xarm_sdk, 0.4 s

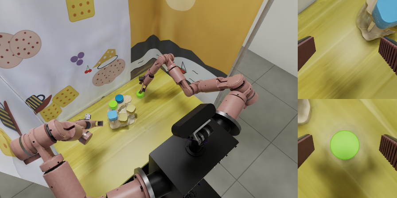R 590 -217 86, 29 33 -90, 77 -64 1, 80. L 484 204 204, 41 -34 -85, -65 -76 0, 80. Camera -143 292 1226, 44 -36 -82, -63 -78 0
right.set_servo_cartesian([590.1, -217.3, 85.8, 179.1, -26.2, 50.6])
right.set_gripper_position(833)
left.set_servo_cartesian([484.2, 204.3, 203.6, -179.8, -32.0, -40.5])
left.set_gripper_position(834)

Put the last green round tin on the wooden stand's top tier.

right.set_servo_cartesian([588.9, -217.3, 69.2, 179.8, -26.1, 50.1])
right.set_gripper_position(844)
left.set_servo_cartesian([484.1, 204.6, 203.3, -179.8, -31.9, -40.4])
left.set_gripper_position(849)
